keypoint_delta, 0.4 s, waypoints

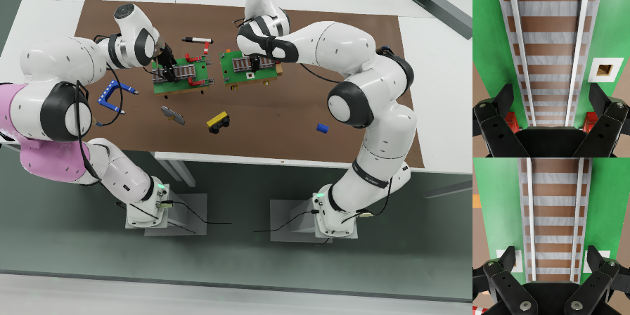R 76 963 731, 0 100 0, 17 0 -98, 87. L -244 957 676, 25 97 4, -16 0 99, 87. Camera 1042, 1 95 30, 100 -1 0

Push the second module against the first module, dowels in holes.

R502497498498499505501499496 L501500500497500496497501505
